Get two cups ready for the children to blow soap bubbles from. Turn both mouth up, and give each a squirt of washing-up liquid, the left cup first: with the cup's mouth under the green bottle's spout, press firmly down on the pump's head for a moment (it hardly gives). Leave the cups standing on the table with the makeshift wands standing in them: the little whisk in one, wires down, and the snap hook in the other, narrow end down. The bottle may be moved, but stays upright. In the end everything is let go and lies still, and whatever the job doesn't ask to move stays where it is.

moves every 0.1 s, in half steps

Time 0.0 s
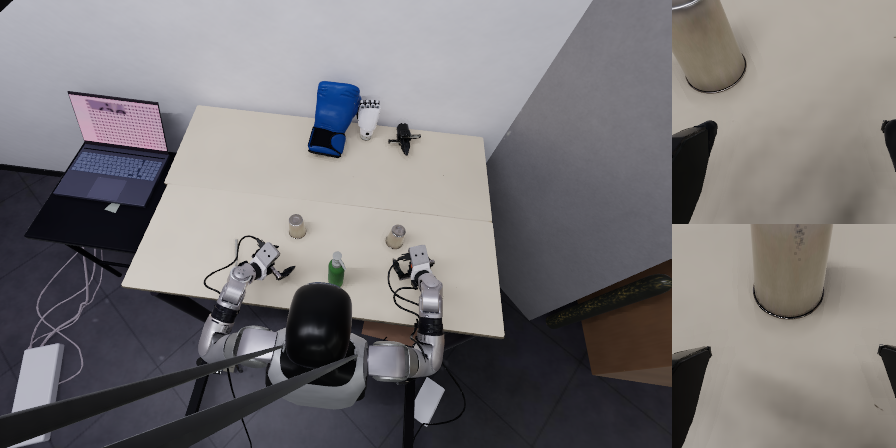C562 R562750357478558578596499528082e564728279 L465747354559554559568507427082e427726285

R478492486504490504500
R457482475511482509500
R438470465517474512500
R430460465522470514500
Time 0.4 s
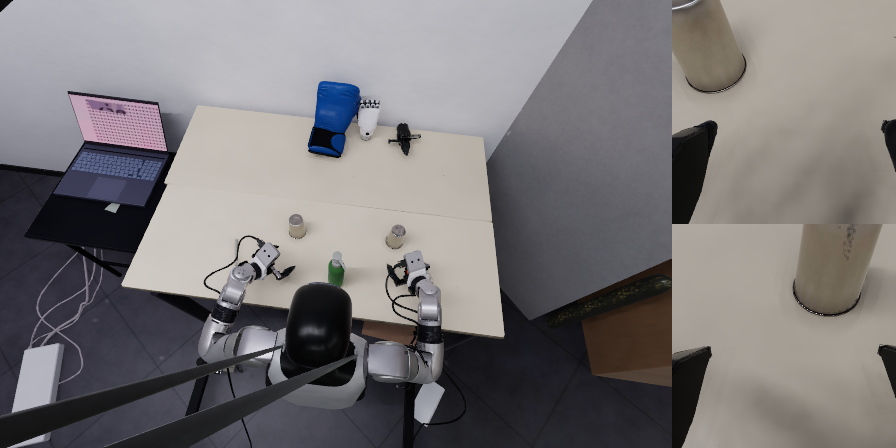C562 R555749352467553578593502538082e564729274 L465747354559554559568507427082e427726285

R443466474517476510500
R443466472517476510500
R438466467517472512500
R446472470515476510500
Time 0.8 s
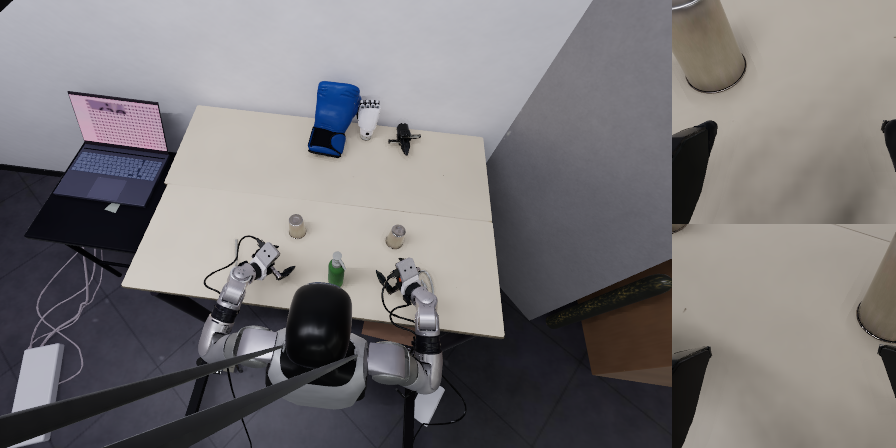C562 R545744347452543576586504552082e563730268 L465747354559554559568507427082e427726285

R443470472515478510500
R436468467515476512500
R436470465515476512500
R434470463515474512500
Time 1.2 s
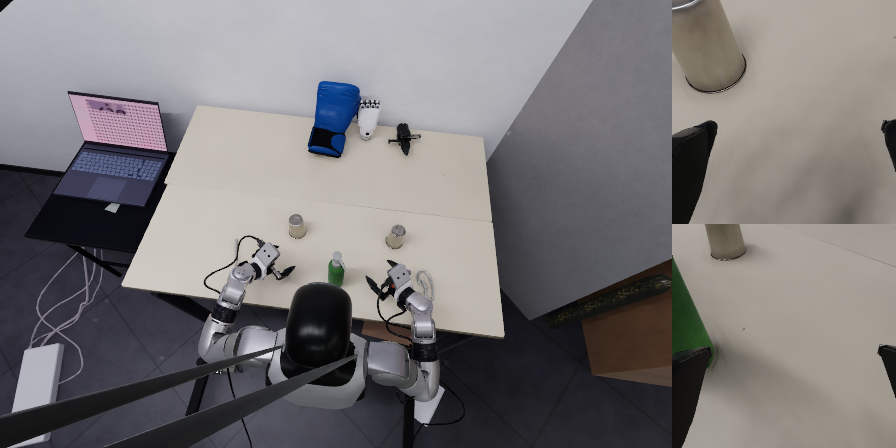C562 R535739342440533573578503563082e561731264 L465747354559554559568507427082e427726285

R432472463513474511500
R432474465513476511500
R451482475509484509500
R459486478507486507500
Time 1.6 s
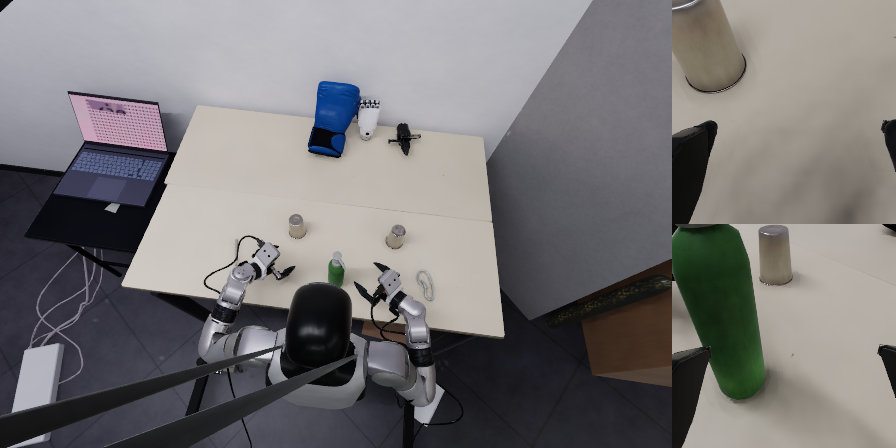C562 R526735338430525567570502571082e559732262 L465747354559554559568507427082e427726285

R465488478505488506500
R465488478505488506500
R468490481505488506500
R472492485505490506500
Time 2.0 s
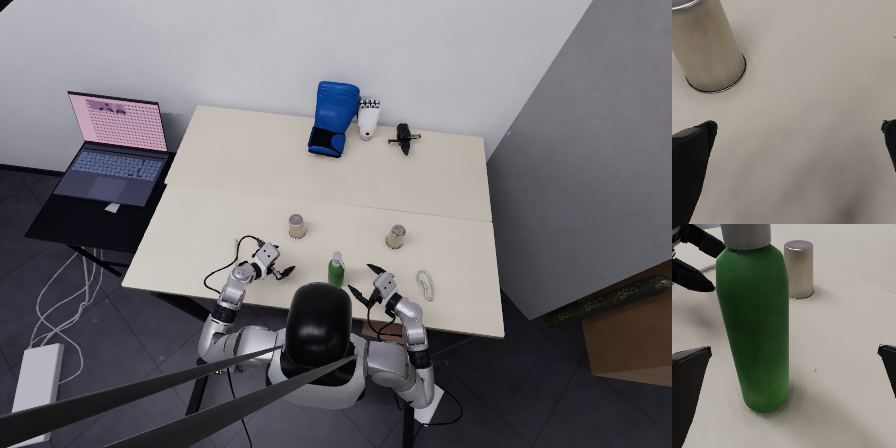C562 R521733335426520564565501576082e558732261 L465747354559554559568507427082e427726285

R476496486502492504500
R478496486502494504500
R480496486502492504500
R480496486502492504500e505494493
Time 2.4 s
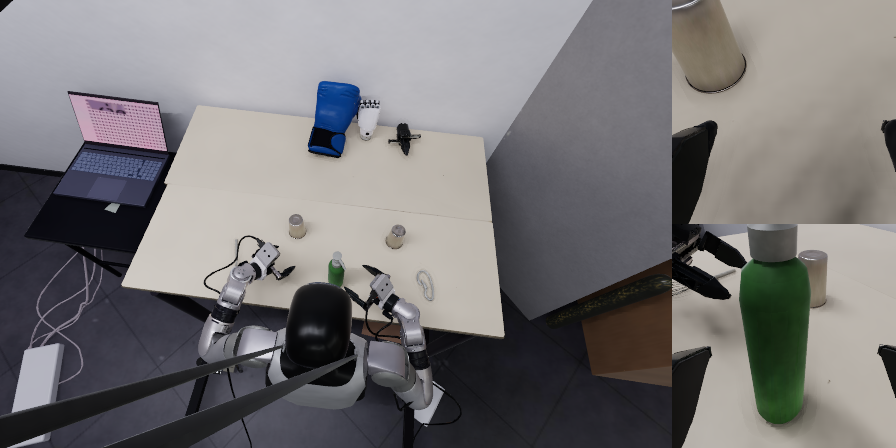C562 R518732334423518561562500578082e558732260 L465747354559554559568507427082e427726285

R483496488500494504500e508494495
R487498491
R491498493
R493500495
